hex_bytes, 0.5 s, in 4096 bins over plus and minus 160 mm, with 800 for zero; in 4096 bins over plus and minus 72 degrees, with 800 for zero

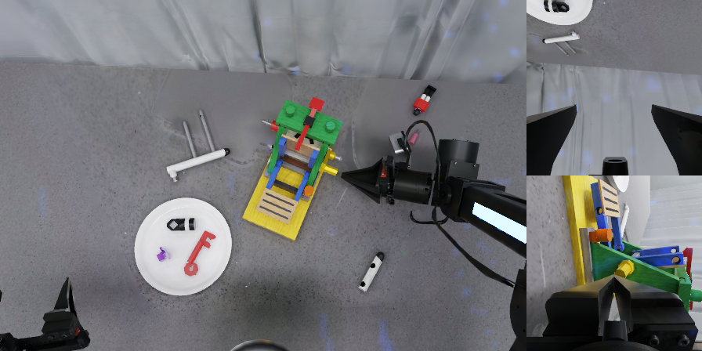R 158 684 218, -90 34 27, -30 -94 19, 0. L -282 488 6, -13 59 80, -99 -1 -15, 83. Camera 768, 0 95 31, 100 0 0

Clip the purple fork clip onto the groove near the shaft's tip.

8017FF7FE800800800FFF800800800800800800003
